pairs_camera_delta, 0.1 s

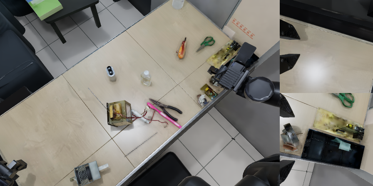R 370 -69 906, 25 -3 97, 82 54 -20, 89. L -435 279 720, -15 22 96, 58 -77 26, 32. Camera 904, 0 -33 -95

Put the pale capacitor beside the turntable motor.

R: position x=-1 y=-4 z=-7 rotation rx=+0.5 ry=-0.4 rz=+0.2 grip=-1 | L: position x=+0 y=+0 z=+0 rotation rx=+0.0 ry=+0.0 rz=+0.1 grip=-1
